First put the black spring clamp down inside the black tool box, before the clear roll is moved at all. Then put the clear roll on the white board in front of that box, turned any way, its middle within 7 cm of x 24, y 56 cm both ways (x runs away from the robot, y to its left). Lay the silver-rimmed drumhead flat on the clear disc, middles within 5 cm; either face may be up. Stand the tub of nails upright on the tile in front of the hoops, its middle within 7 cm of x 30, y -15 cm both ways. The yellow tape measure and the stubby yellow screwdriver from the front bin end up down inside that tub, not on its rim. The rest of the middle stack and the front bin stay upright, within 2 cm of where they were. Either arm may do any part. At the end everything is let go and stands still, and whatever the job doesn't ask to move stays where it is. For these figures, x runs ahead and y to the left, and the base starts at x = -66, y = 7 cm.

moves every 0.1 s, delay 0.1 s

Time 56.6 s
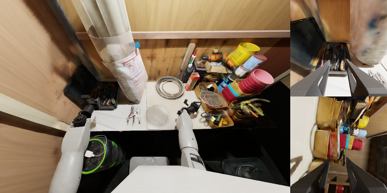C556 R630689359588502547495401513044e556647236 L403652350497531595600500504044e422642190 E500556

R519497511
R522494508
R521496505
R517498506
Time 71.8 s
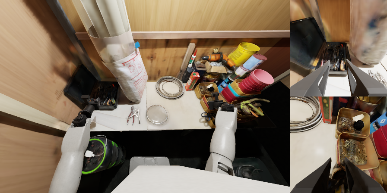C556 R647682359511573567597478507036e582648231 L403652350497531595600500504044e422642190 E500556

R501499502
R501498501
R501498501
hold
R500498500
R501498500
hold
R501498500
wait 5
R505507510
R510514517
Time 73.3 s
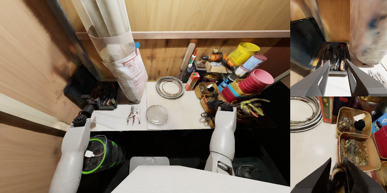C556 R647684360511573567597479508036e582648232 L403652350497531595600500504044e422642190 E500556

R509512516
R507507514
R506507513
R504508513
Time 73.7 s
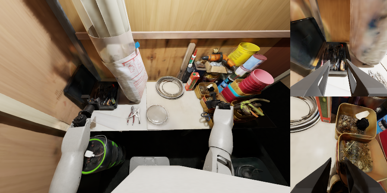C556 R649689365511573567597479508036e583647238 L403652350497531595600500504044e422642190 E500556

R501506507
R501504506
R501504506
R501503507
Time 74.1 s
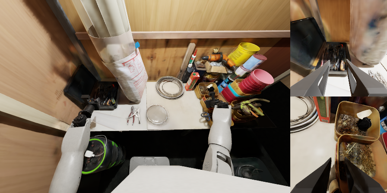C556 R650693368510573567598479508036e584645242 L403652350497531595600500504044e422642190 E500556

R501503506
R502503506
R501504506
R501502505
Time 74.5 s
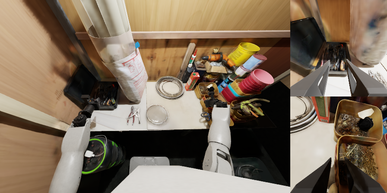C556 R650695370510573567598479508036e584645244 L403652350497531595600500504044e422642190 E500556

R500500503500501500464
R500498501500501500464
R499498501500500500478
R501498501
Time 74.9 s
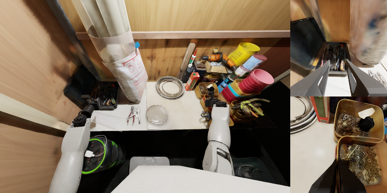C556 R650695371510573567598480507004e585644245 L403652350497531595600500504044e422642190 E500556

R502499500
R501498500
R501498500
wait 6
R500487499
R500475499
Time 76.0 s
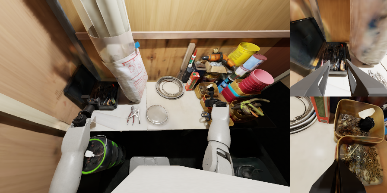C556 R650695371510573567598480507004e584644245 L403652350497531595600500504044e422642190 E500556

R500463499
R502455501
R503445501
R503437500503500499496
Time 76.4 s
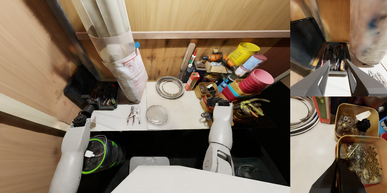C556 R649687369509576565598482507004e585645242 L403652350497531595600500504044e422642190 E500556

R491449497503498499496
R477464495503495499496
R467479493503494500496
R463489492502493501496
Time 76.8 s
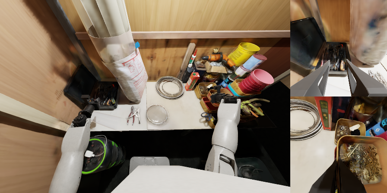C556 R646671367509574567598480509004e585646239 L403652350497531595600500504044e422642190 E500556

R463495491502494501496
R459495492502493501496e475505486
R474492496503496501496e479502494
R473490498504496501496
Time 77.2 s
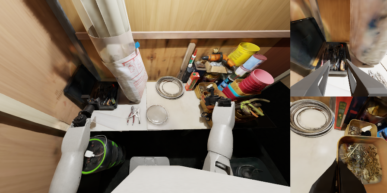C556 R631672363503574567597482517004e579649232 L403652350497531595600500504044e422642190 E500556

R470491496503495500496
R465491492503494499496
R474493496503495501496
R472493496503495501496
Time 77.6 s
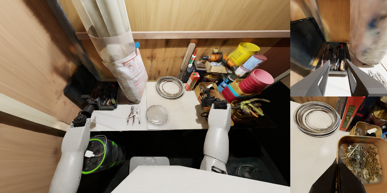C556 R622672360500573568596481521004e574650227 L403652350497531595600500504044e422642190 E500556

R467492495503495501496
R462491492503494500496
R474492496503495501496
R473493496503495501496
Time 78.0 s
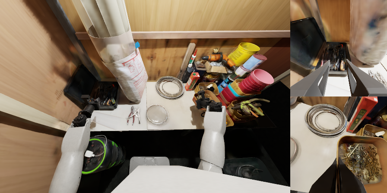C556 R610673357495572569595482526004e569651221 L403652350497531595600500504044e422642190 E500556

R469492495503495501496
R464491492503494500496
R473493495502495501496e500499485
R472495496503495501496e503499485
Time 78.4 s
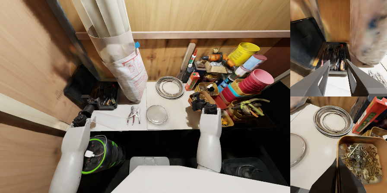C556 R601673354492572569594482530004e565651217 L403652350497531595600500504044e422642190 E500556

R471498494503495501496
R468498492503494500496
R476497495502495501496
R476502497503497501496e500498488
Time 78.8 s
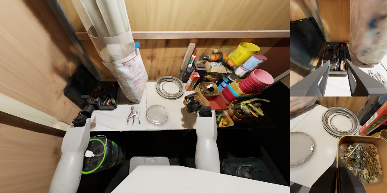C556 R589676350486571569591483536004e564651210 L403652350497531595600500504044e422642190 E500556

R473507497503498500496e498498486
R468515494502497500496
R479509495
R484511498e502498491
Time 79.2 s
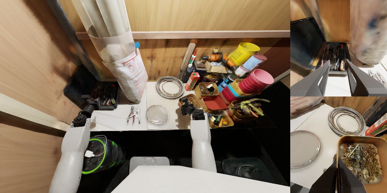C556 R579682348485571569590482539004e563651205 L403652350497531595600500504044e422642190 E500556

R481514500e504498491
R480522497
R485514497
R488514499e505499495
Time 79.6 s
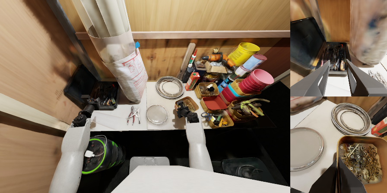C556 R574691346485571569590482539004e562651201 L403652350497531595600500504044e422642190 E500556

R487512503503499501496e509499497
R486514502502498501496
R493512500
R496507502e509499499
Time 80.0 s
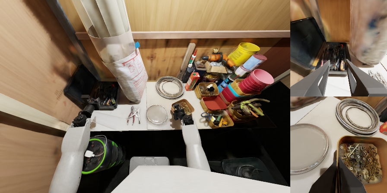C556 R568699345483571569590483539004e563650200 L403652350497531595600500504044e422642190 E500556

R496503504503499501496e513499500
R500502504
R501500504
R499499505
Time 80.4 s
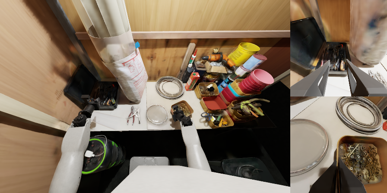C556 R568705344484571569590482539004e566651200 L403652350497531595600500504044e422642190 E500556

R497498506
R497499505e511499502
R497500504e512499502
R500500502
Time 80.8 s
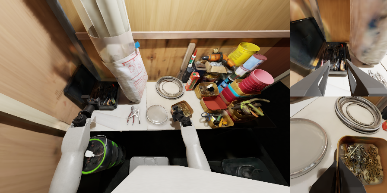C556 R568706345485569570591482538004e567651200 L403652350497531595600500504044e422642190 E500556

R499498502
R499497502
R498497502
R499497501
R499497501
R498498500
R499499500
hold
R499498500
R499498500
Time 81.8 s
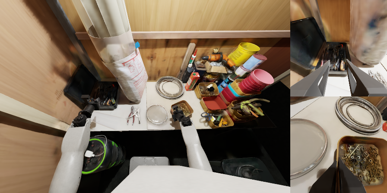C556 R568706346484569571590482539004e569651200 L403652350497531595600500504044e422642190 E500556

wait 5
R499499500500500500527
R500499500500500500527
R500499499499500500521
hold
hold
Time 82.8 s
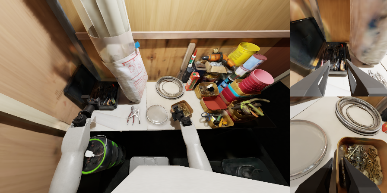C556 R568706346484568571590481539029e569651200 L403652350497531595600500504044e422642190 E500556

hold
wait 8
R503484488
R506470475
R515460471501501501500
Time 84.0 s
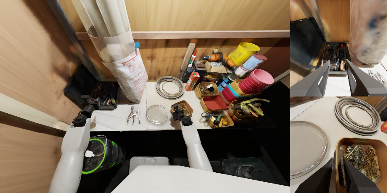C556 R568704346484569571591482538029e569651200 L403652350497531595600500504044e422642190 E500556

R523470465498503502500
R534479476496505502509
R535484487496505503509e516496491
R534486493497505504506
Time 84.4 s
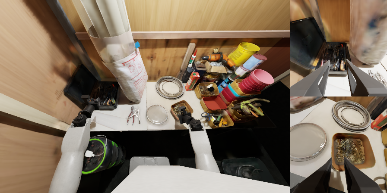C556 R577691334485570570592485535034e573649188 L403652350497531595600500504044e422642190 E500556

R524489497499503502500
R524489497499503502507
R527489496498504504507
R533487495497505505505
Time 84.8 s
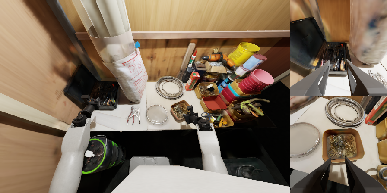C556 R588687332485572568595491531041e578648188 L403652350497531595600500504044e422642190 E500556

R527490497498504502500
R526491497498503502508
R528491496498503504508e504499505
R535490496497505504505e505500507
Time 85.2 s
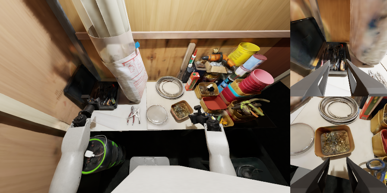C556 R599684330485574566596496526048e581648189 L403652350497531595600500504044e422642190 E500556

R528491499499505501500
R522493500496502501500
R526496498492500502500
R537493498490501501500
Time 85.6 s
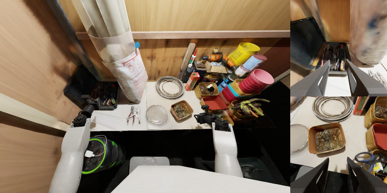C556 R609683328485577562598501521050e585648191 L403652350497531595600500504044e422642190 E500556

R535491501494501498500
R531493501494501499500e522496513
R531498498491500501500e509499521
R535500498489501501500
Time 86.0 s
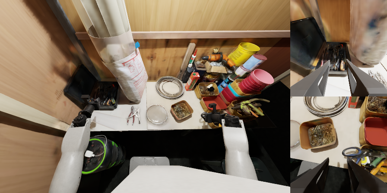C556 R622680327487583555598502520050e596647195 L403652350497531595600500504044e422642190 E500556

R527495502495502500500
R523495505495502501500
R523500501491499502500e503499529
R536501499490501501500
